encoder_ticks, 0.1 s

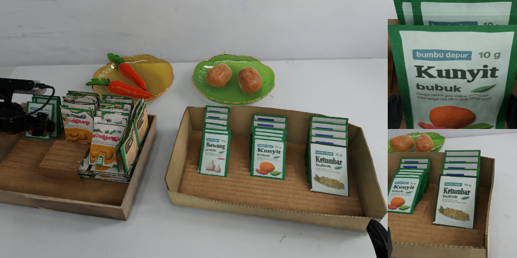R joints 4 -1 2 -1 18 7, 178 -280 140, 96 7 -27, 5 -100 -8, 100. L joints 24 118 -79 -48 29 69, 495 420 53, 60 -11 -79, -17 -99 1, 75. Camera 6 22 530, 70 1 -72, -1 -100 -2
2092,2032,2070,2034,2253,2123,100,2322,3395,1147,1507,2379,2835,75

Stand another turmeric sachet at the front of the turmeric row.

2092,2032,2070,2034,2253,2123,100,2346,3246,1199,1589,2464,2753,71
